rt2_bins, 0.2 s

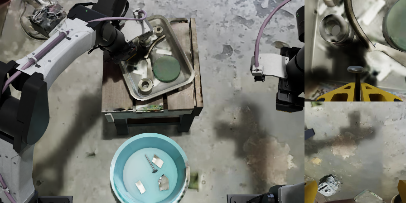R 292 -329 494, 1 -1 -100, 98 -21 1, 91. L 438 59 401, 19 -34 -92, -86 -50 1, 4. Camera 16 -4 1201, 32 0 -95, -1 -100 0

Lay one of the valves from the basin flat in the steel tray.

0 128 128 128 128 128 128 8 128 127 124 128 127 128 255
